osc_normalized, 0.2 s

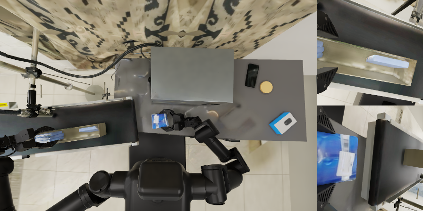R 252 -17 75, -3 81 -59, 98 13 13, 94. L 176 592 246, 5 -27 -96, -93 -35 5, 60. Camera 303 4 1089, 5 -1 -100, 0 -100 1

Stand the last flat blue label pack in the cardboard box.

[0.039, 0.307, 0.180, 0.166, -0.125, 0.053, 0.02, 0.083, -0.344, 0.035, -0.290, -0.005, 0.208, -0.03]
